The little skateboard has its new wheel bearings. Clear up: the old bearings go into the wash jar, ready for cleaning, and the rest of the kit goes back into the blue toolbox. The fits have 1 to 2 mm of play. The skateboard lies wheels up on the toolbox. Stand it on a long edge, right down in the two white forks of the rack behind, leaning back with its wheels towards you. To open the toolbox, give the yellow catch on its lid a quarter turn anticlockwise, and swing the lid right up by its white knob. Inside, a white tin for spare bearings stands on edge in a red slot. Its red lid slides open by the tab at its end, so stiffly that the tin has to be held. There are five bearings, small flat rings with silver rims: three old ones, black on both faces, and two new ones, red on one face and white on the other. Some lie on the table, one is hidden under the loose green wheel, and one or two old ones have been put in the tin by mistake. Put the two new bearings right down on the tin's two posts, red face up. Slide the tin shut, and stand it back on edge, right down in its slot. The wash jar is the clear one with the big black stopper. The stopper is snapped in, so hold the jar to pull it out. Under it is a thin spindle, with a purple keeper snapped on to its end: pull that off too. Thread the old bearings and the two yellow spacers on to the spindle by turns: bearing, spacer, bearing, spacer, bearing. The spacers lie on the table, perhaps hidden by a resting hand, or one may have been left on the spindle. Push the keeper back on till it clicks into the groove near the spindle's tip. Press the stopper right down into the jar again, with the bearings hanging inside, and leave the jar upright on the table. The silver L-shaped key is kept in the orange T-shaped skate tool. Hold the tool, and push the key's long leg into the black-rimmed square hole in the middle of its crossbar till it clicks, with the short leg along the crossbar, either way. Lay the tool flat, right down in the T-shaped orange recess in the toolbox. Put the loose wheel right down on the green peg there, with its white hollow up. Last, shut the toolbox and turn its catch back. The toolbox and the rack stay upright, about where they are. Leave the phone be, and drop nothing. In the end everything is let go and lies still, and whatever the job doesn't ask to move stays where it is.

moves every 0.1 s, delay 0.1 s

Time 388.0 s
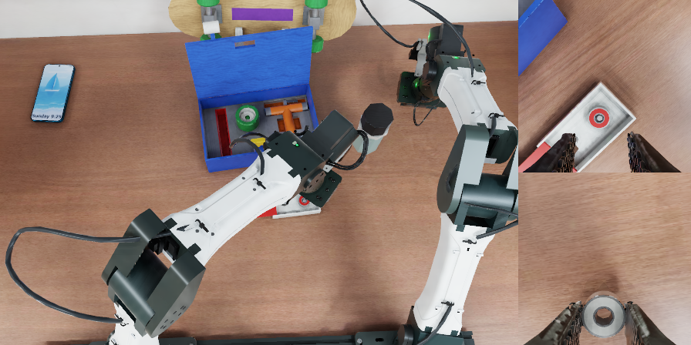C569 R585717382503592539599503485025 L525696322525593527579497438034

R463436506514504514490 L491482494507503491500
R453444501513503517490 L490486492507504491500
R447454494510503521490 L490488492508505489500
R444460487507502523490 L486487490509506489500
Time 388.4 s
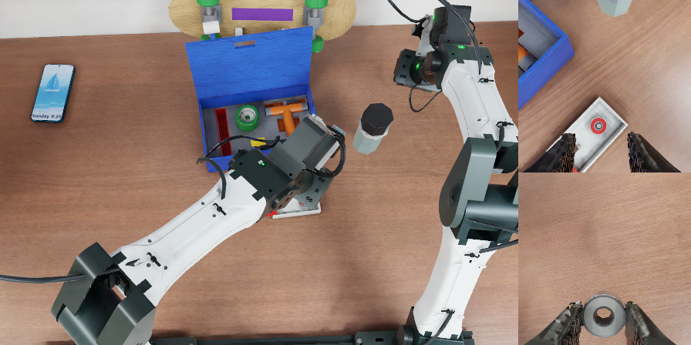C569 R574701385492584553596520483025 L523686322540583539577493437034

R445460486507502523490 L487483491509506488500
R451461486507501521490 L489489490507506490500
R453463482505501521490 L488494489506507491500
R453465479504500521490 L488496488507508491500
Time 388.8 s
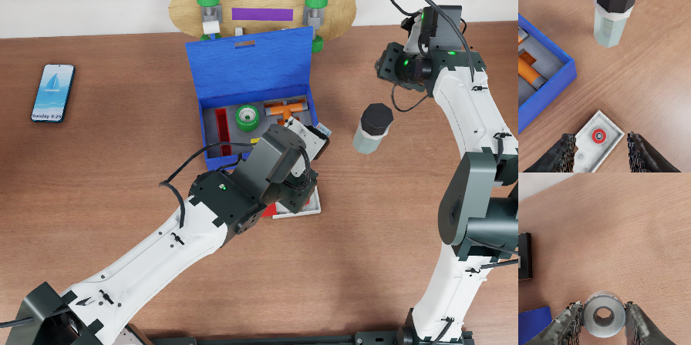C569 R561691384477577560590540483025 L519677320553570548574489433034

R454467478503499520490 L488496488507508491500
R453467476502498521490 L487496487507508491505
R454467473502497521490 L487498487506509491505
R456469472501497521490 L487500486506509492500
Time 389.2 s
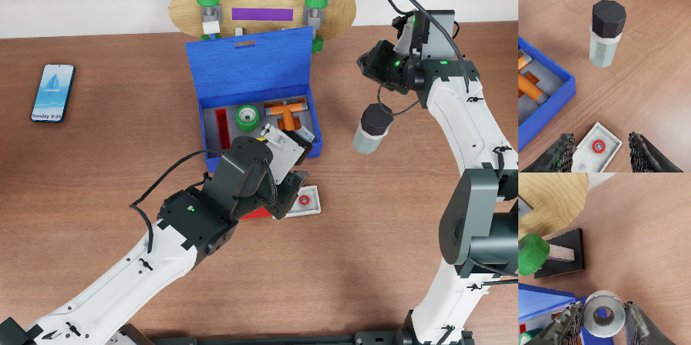C569 R549684380463568563581557486025 L515672318564556552569488429038

R456469469500496521490 L486502485505511491500
R455470467499496521490 L485503483506512490500
R458472466499495520490 L485505483505512491500
R458474463498494520490 L485507480504513490500
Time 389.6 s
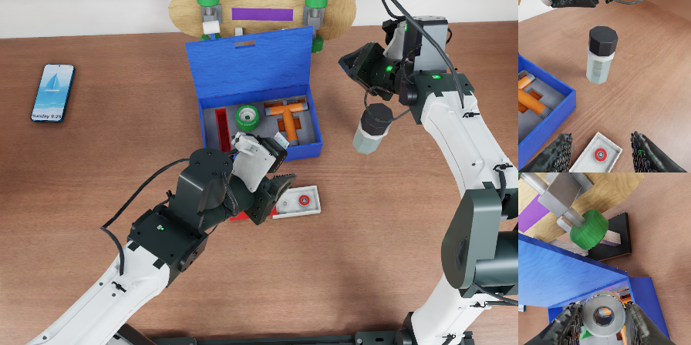C569 R538677374449559563569572489025 L508668316574542553563486424038

R460475460497493520490 L483509479504514490500
R462477459496493519490 L483511478503514490500
R462478457496492519490 L483515476502515489506
R463480454495491519490 L483519474501516488506
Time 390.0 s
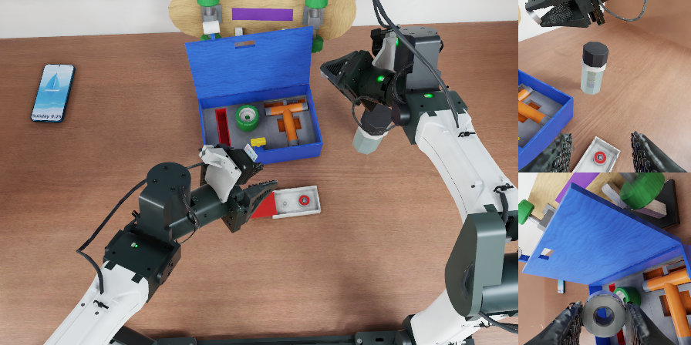C569 R528671366436548560555583492025 L501667313582527550555485418041

R465482454494491518490 L483522474499516489500
R467484451493490518490 L483521472498517488500
R469485449493489518490 L482518471497517487500
R471487449492489517490 L482521471494516487500
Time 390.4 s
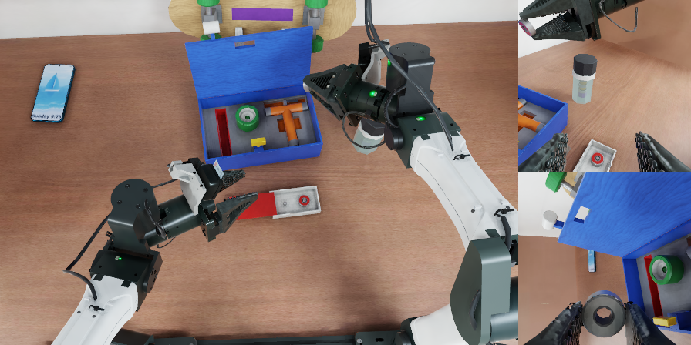C569 R519667355424538553540591493025 L492668309589511544545486412044

R472489447491488516490 L492521475491515488500
R473491445491487515490 L500519479490513490500
R475493444491487514490 L503518483488511492500
R478496443490486514490 L508517490488507495500
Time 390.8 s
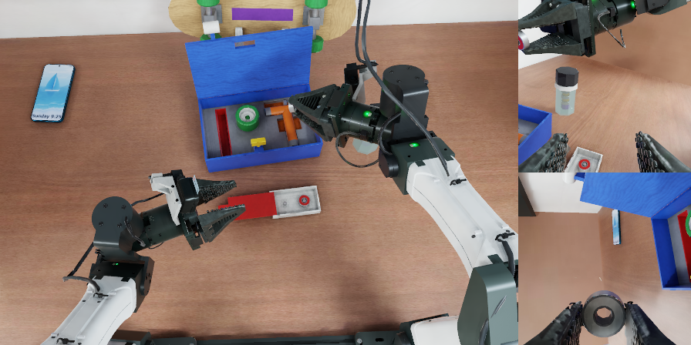C569 R512664343414528542527596491025 L490669305594499534533484407044

R480499442490486513490 L513516495488504497500
R482501441489485512490 L517514499491502499500
R484508441488485510490 L512512500493501499500
R487513445489486509490 L505510502495499500500
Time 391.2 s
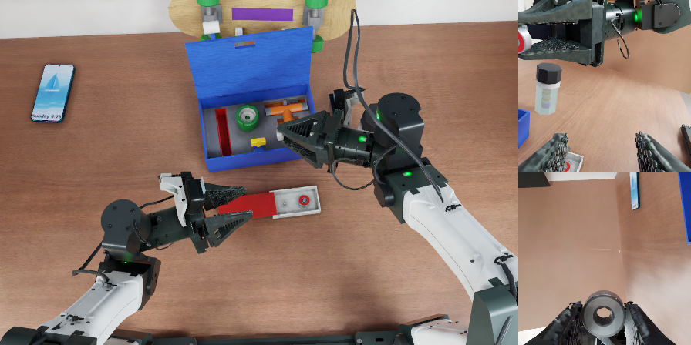C569 R507665329406519530516598487025 L494671303596499529528477407044

R490517451490487507490 L502509502496498500500
R492516457490489506490 L502508501497499500500
R494511464492491504490 L501508501497499500500
R495509468493492503490 L501509500496500501500
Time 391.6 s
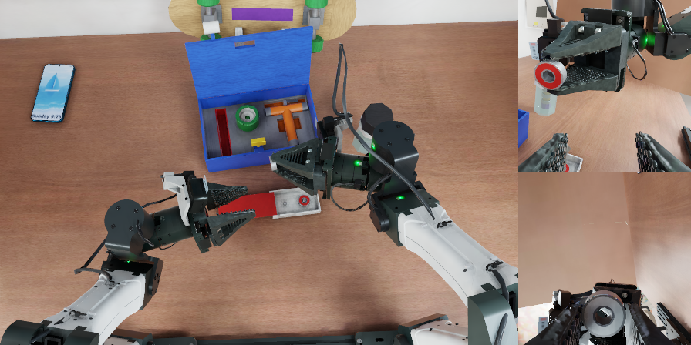C569 R504670319403514519510598482025 L495671304595499530529477407044

R496507471495493503490 L501508500497500501500
R496505473497494503490 L501506499
R496505475496494502490 L500504499
R497505476496494501490 L500502499
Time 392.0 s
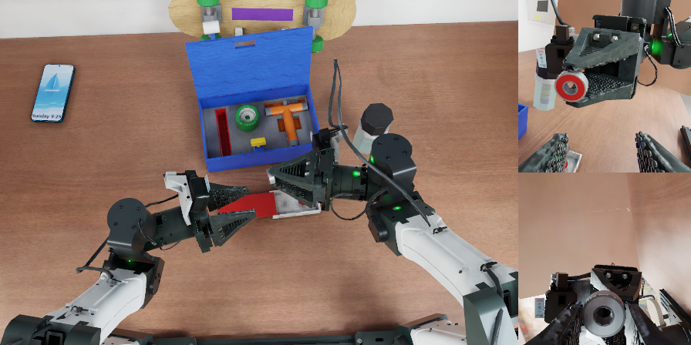C569 R504671314402512515508597479025 L495673304595500530529474408044

R497505477497495501490 L500502499
R497505477498495502490
R497505478498495502490
R498504481497496501490
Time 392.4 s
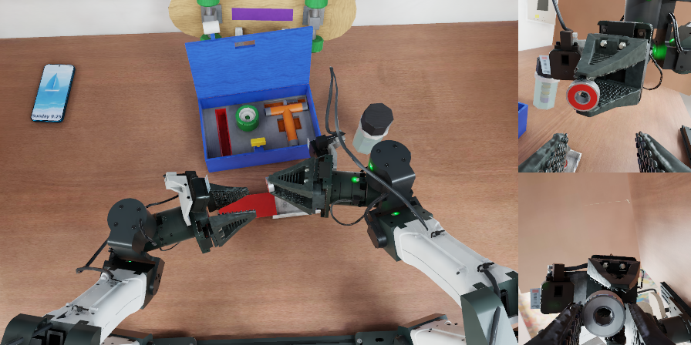C569 R503672312401510512507597479025 L495673304595500530529474408044

R498505484497497500490
R498504486498497500490
R498503486498497500490
R498503486498497500490
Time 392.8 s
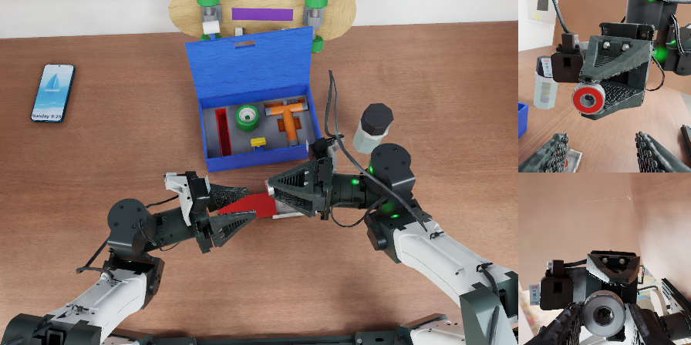C569 R503672311401510511507597478025 L495673304595500530529474408044

R498503487498497500490
R499501490
R500499494
R500499496
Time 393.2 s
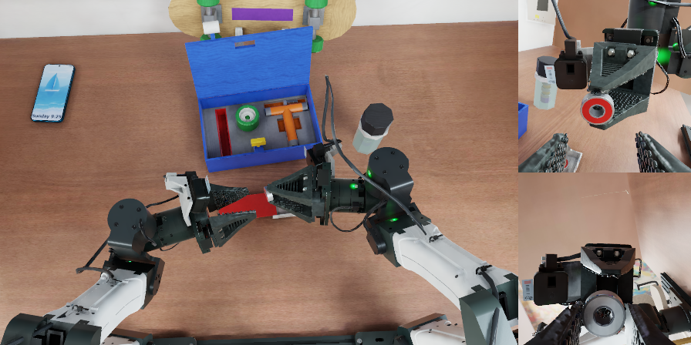C569 R503673308401510509508597476025 L495673304595500530529474408044

R500500498
hold
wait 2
L505498501
L510497503
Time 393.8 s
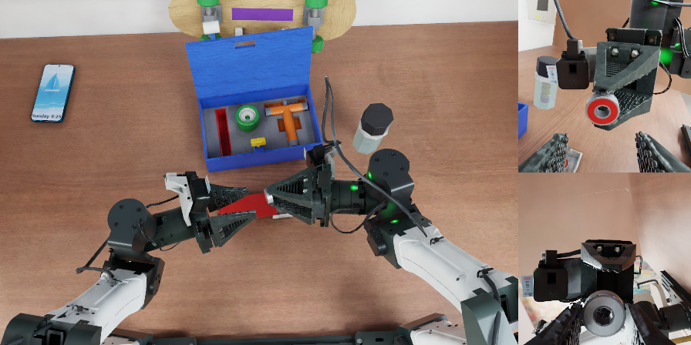C569 R503673308401510508508597476025 L495673304596500530529474408044

L509496504
L508495508
L508494509
L509493510
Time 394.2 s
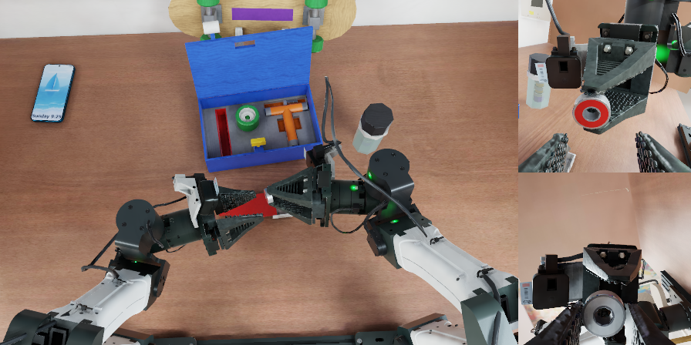C569 R503673308401510508508597476025 L499675303596501528528473408044

L506491511502498499500
L505489512502498499500
L507489511503498499500
L509488511503498498500
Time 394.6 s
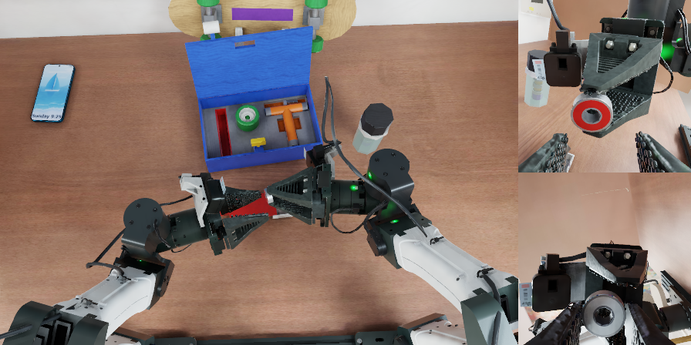C569 R503673308401510508508597476025 L501675304596502529528472408044

L507489511502498498500
L504489511502498499500
L502488510
L501489508
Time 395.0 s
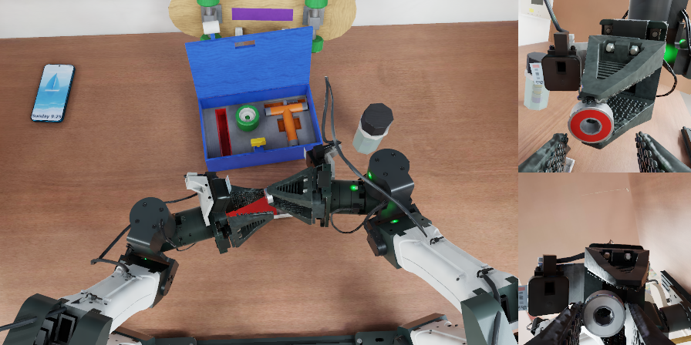C569 R503673308401510508508597476025 L502675304596502529529473408044

L501488508
L501489507
L501491506
L500494503
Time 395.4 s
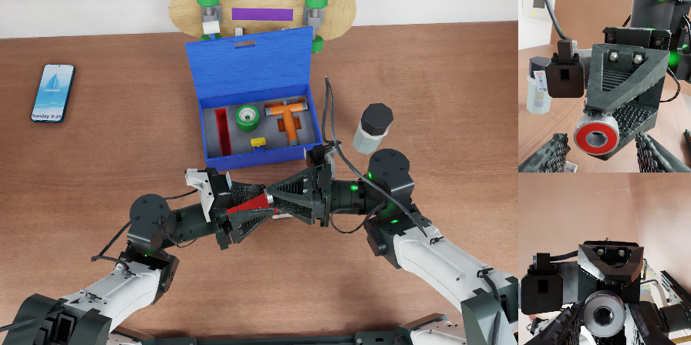C569 R503673308401510508508597476025 L502673306595501530529474408044

L500497501
L500498500
L500498500
L500498500
L500498500
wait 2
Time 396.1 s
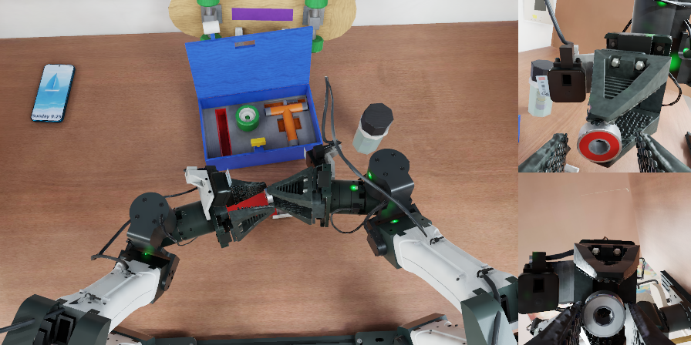C569 R503673308401510508508597476025 L502673306595501530529474408044

hold
hold
L500500500500500500460
L500500500500500500460
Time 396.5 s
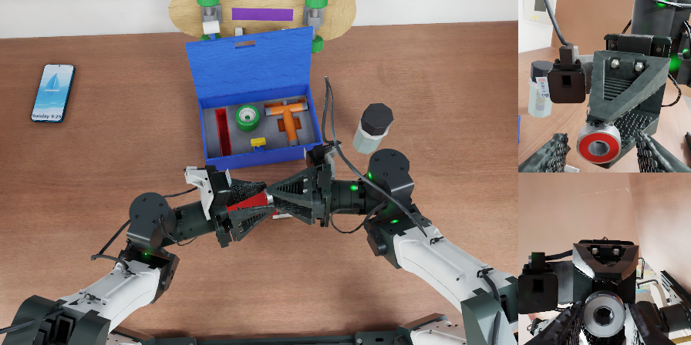C569 R503673307401510508508597476025 L502673306595501531530474408025

L500500500500500500476
L500500499500501500476
L500500499500501500476
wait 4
R500500500500501500515
R500500500500501500515
R500500500500500500513
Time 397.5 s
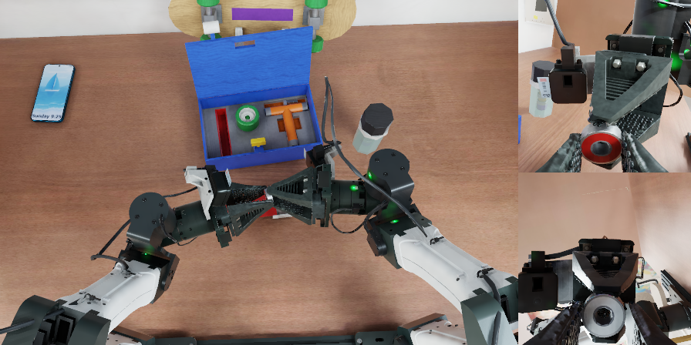C569 R503673307401510508508597476038 L502672307595500531530474408025

hold
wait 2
R513495499502500499500 L494497498499501503490
R526492498503500499500 L488493497499501505490
R530477499511499497500 L491492499504503510490
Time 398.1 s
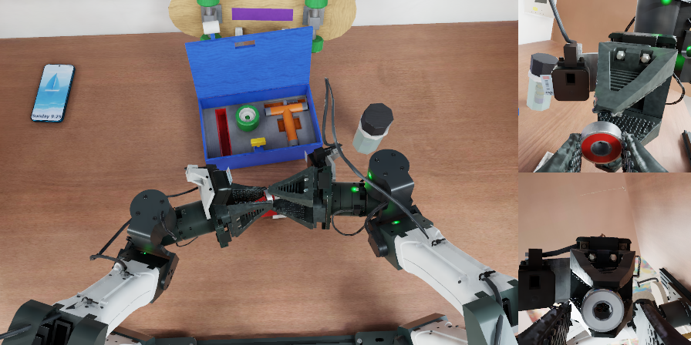C569 R506674307401512509509595472039 L501674306595506530530468410025

R527465498518496495500 L498496502507505513490
R519456499526494496500 L503501504509505514490
R520460502536493495500 L504507506511506516490
R523474502536494492500 L505513508511506519490
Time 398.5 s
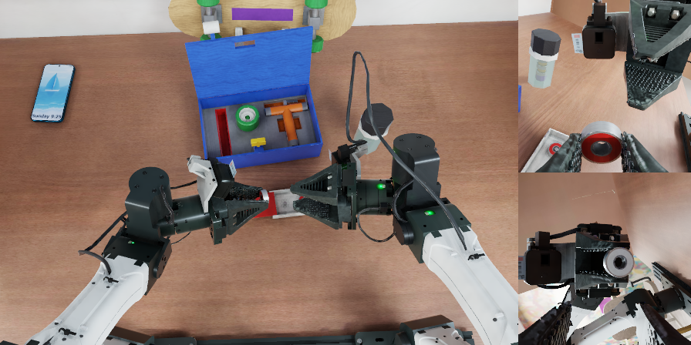C569 R514667305403521508518595473039 L501675307594522525531467411025

R525481504539494490500 L506518511512507522490
R525481506542494488500 L508523512511507524490
R525484508541496485500 L508523513511507525490
R526487510537497483500 L507521514511507525490
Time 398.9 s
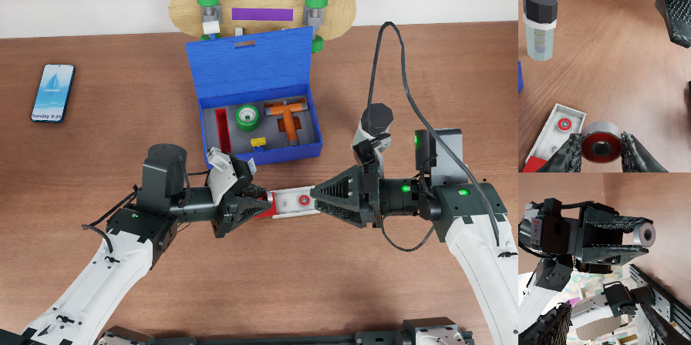C569 R522663303406531511531595497039 L503681308589543517530474408025

R527491509533498480500 L506520515510507526490
R528492508530499479500 L505521515508507526490
R528496507526500477500 L505522515507507526490
R529497506523501476500 L504522514506507526490
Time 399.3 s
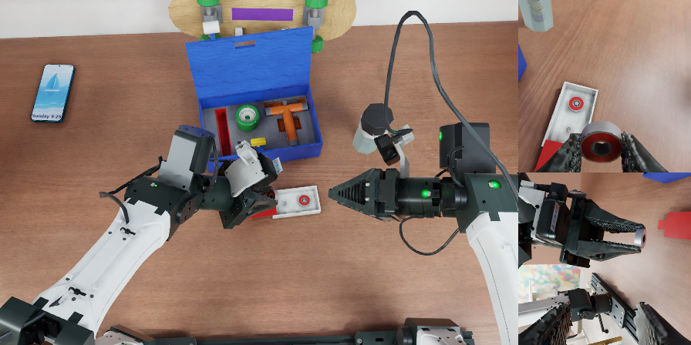C569 R530662303413546520549585518039 L505686311576564511528483406025

R529500505519501475500 L504523514505507526490
R530503505516502474500 L503523514505507527490
R530506505512502473500 L503524513504507527490
R531507504510503473500 L502524513503507527490
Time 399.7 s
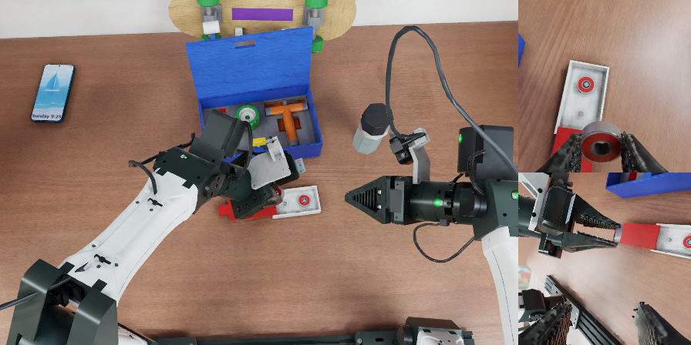C569 R537664303425561528567569527039 L507691313561579506525488404025

R532509504508503473500 L501523513503507527490
R532511503506503472500 L501523513503507527490
R532513503503502472505 L501523513503507527490
R532514502502502472505 L501524513502507527490
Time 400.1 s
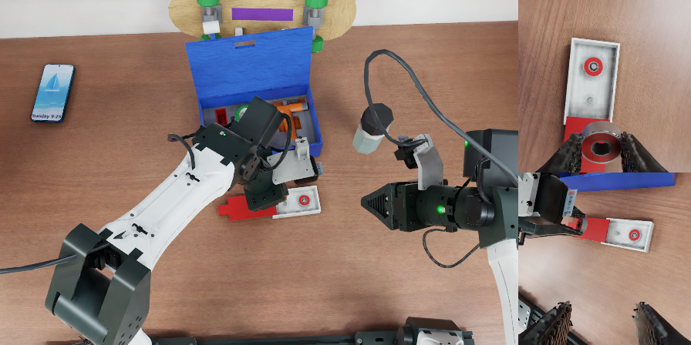C569 R546669303448578533585545528041 L510697316535594501520494402025

R531514501500500472500 L500524513502507527490
R531515501499499472500 L500523512502507527490
R529516501498499474500 L499523510502506522490
R526517501497499478500 L498522509503505517490
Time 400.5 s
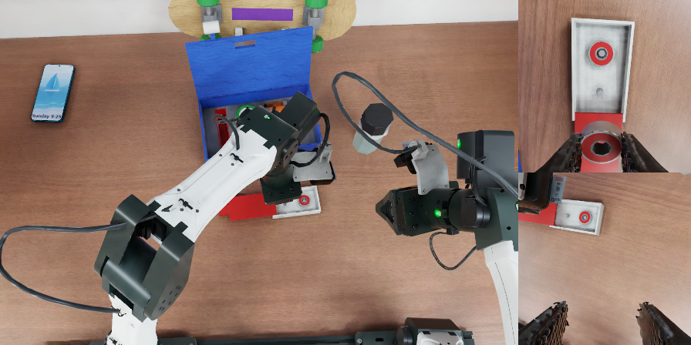C569 R555675302470590532594521528043 L512703319511599499515497401025

R522517501496499482500 L496520506502504513490
R517517500496498485500 L496517504501503511490
R513517499496498489500 L497517502501503508490
R510515499496498491500 L497517501500502506490
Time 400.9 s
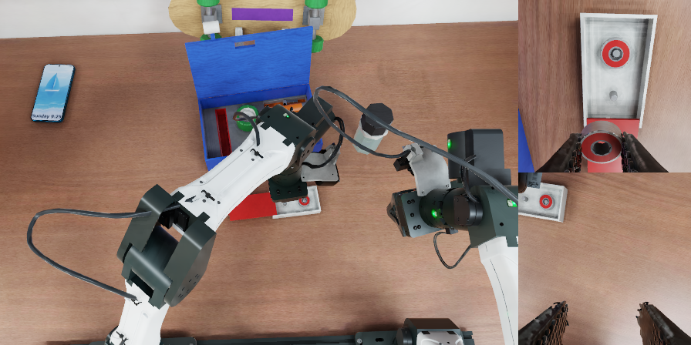C569 R560679302484594530596508528043 L512706321503600500513500401025

R508514499496499493500 L496518498499502505490
R507513500497499494500 L496519498499502504490
R506513500497499494500 L496521497499502504490
R506512499497498495500 L494523494498502505490
